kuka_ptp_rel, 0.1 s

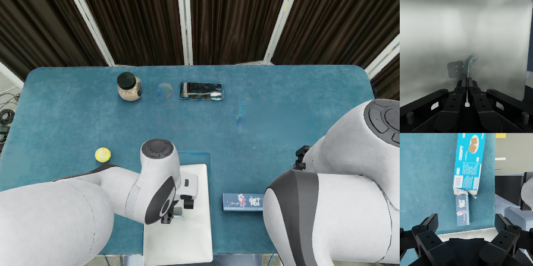R joints 0 -40 0 -154 -1 112 46, 323 -258 299, -4 -1 -100, -100 2 4, 85. L joints -25 9 -5 -152 -15 143 28, 285 54 39, -33 0 -94, -94 0 33, 2. Camera 211 -55 876, 38 3 -92, 5 -100 -2

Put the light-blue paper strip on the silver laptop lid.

L: PTP_REL {A1 -0.20, A2 0.25, A3 0.04, A4 -0.14, A5 0.37, A6 0.80, A7 0.09}
L: GRIP(16.6)
